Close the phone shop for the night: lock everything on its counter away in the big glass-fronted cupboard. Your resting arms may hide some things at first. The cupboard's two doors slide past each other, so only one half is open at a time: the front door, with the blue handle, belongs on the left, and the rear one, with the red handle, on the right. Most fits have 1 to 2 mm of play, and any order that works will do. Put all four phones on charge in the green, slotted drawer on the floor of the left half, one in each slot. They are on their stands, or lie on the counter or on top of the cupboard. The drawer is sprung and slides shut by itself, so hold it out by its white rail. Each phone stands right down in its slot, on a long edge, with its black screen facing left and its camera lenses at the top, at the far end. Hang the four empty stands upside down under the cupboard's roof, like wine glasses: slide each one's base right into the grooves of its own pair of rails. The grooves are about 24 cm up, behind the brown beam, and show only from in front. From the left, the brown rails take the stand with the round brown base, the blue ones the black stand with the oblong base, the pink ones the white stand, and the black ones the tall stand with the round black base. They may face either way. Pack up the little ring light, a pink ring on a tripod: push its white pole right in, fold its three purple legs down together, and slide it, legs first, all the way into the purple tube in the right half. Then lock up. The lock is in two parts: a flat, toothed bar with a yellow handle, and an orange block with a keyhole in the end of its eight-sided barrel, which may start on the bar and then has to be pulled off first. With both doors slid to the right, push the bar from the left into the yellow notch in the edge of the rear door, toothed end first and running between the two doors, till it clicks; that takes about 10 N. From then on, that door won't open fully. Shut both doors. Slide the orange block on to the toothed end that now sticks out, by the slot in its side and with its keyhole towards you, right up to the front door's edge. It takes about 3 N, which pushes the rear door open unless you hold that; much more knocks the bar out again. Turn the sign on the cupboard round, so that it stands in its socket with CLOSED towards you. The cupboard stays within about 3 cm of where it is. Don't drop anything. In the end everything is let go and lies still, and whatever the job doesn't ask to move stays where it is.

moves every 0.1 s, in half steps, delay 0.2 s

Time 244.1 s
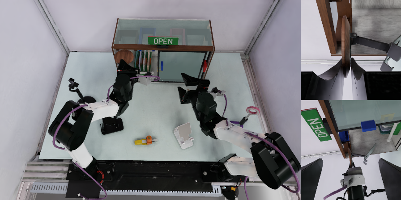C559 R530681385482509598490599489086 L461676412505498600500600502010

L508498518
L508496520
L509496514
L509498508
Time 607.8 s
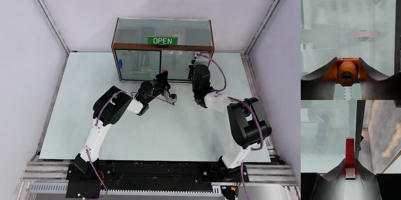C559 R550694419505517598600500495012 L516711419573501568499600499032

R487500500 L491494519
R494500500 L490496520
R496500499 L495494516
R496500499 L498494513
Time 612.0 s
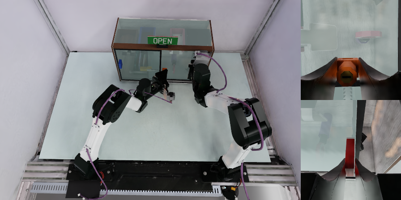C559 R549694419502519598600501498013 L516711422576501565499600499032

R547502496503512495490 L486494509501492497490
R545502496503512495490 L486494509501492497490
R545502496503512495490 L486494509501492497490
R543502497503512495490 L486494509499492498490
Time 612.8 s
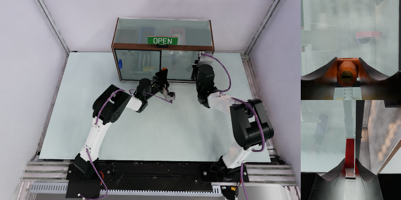C559 R553694418503518598600502497013 L516711422576501565499600499032

R514502498498508494490 L488496508499494498490
R514502498498508494490 L488496508499494498490
R527502498498510494490 L484496509499492498490
R537502499498512494490 L480496510499492498490
R544502499498512494490 L476496510499490498490
R550504499498514494490 L474498510499490498490
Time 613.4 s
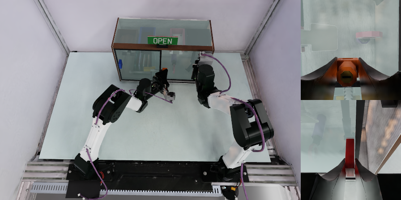C559 R554694418504517598600501495012 L516711422576501565499600499032

R550504499499512496490 L470498511500490500490
R554504500499512496490 L468500512500488500490
R560504498499514496490 L464500511499488498490
R566504498499514496490 L460500513499486498490
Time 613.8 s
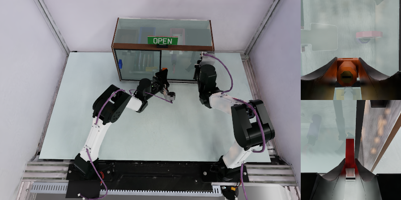C559 R556694418506517598600500494012 L517711422576501565500600500032

R571504499499516496490 L459502515500486500490
R571504499496516495490 L459502515500486500490
R571504499496518495490 L461502514500486500490
R571504499496520495490 L459502515500486500490
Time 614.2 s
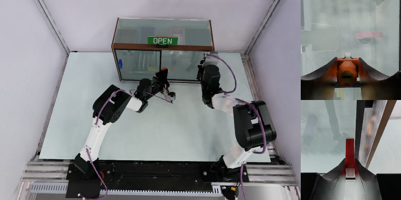C559 R560694418506517598600500494012 L517711421576500565500600500032

R568504497496522495490 L461502514500488500490
R568504497498522494490 L459502515500488500490
R573504498498524492490 L459502515500488500490
R579504496498526492490 L461502514500488500490
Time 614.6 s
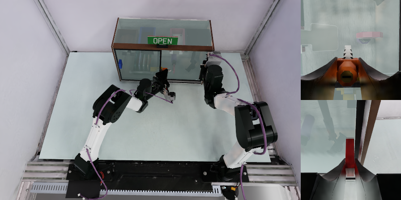C559 R563694418506517598600500494012 L517711421576500565500600500032

R583504497498528492490 L461502514500488500490
R583506497498528492490 L460502513500488500490
R583506497498528492490 L461502514500488500490
R583506497498528492490 L461502514500488500490
R583504497498530492490 L461502514500488500490
R583504497498530492490 L461502514500488500490
R583504497498530492490 L461502514500488500490
R583506497498530492490 L461502514500488500490
R583506497498530492490 L461502514500488500490
R583506497498530492490 L456502514498488501490
R583506497498530492490 L452502513498488501490
R583504497498530492490 L447502512498490501490
R583506497496530493490 L443502514498490501490
R583504497498530492490 L447502512498490501490
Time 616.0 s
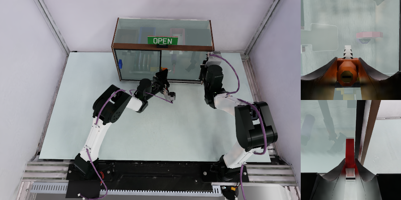C559 R563694418505517598600500494012 L517711421576500565500600500032

R583504497498530492490 L449502512497490503490
R583504497498530492490 L450502514497488503490
R583506497498530492490 L450502514497488503490
R583506497498528492490 L450502514497488503490
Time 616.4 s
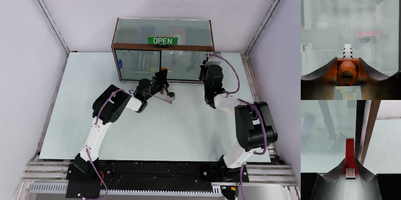C559 R563694418505517598600500494012 L516711421576500565500600500032

R583504497498530492490 L450502514497488503490
R583504497498530492490 L450502514497488503490
R583504497498530492490 L450502514497488503490
R583506497498530492490 L451502511497490503490
R583504497498530492490 L454504508497490503490
R583506497496530493490 L458504507497492503490
R583506497498530492490 L461506504497494503490
R583506497498530492490 L465506503497494503490
R583504497498530492490 L471504501497496503490
R583506497498530492490 L474506498495498504490
R583504497498530492490 L477506495495498504490
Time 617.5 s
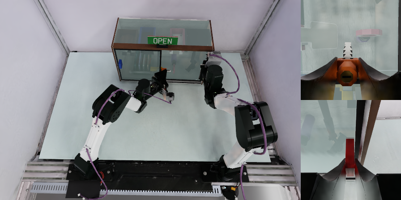C559 R563694418505517598600500494012 L515711421576500565500600500032

R583506497498530492490 L479508494
R583504497498530492490 L482508491495500504490
R583504497498530492490 L482508491495500504490
R583506497496530493490 L482508491495500504490
R583506497498530492490 L482508491495500504490
R583504497498530492490 L482508491495500504490
R583504497498530492490 L487508492495502504490
R583504497498530492490 L489508493
R583506497498530492490 L490508495
R583506497498530492490 L488508495
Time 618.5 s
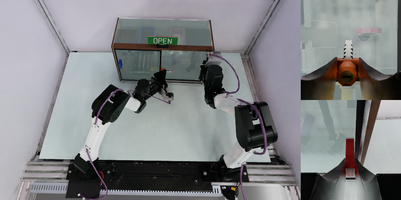C559 R563694418505517598600500494012 L515711421576500565500600500032

R566504496498524494490 L492506496
R552504498499518496490 L495504497498500501490
R549504497499518496490 L495504497
R539502498499514496490 L496502499
R533502498499512496490 L497502499
R527502500499510498490 L498502501
R521502500499508498490 L498500501
R519502500499506498490 L500500500
R513500500499504498523 L500500500500500500518
R506500500500502500523 L500500500500500500518
R502500499500502500521 L500500500500500500518
R486496502 L510502493
R484496503500494500500 L510504493
R484494503502494499500 L510504493
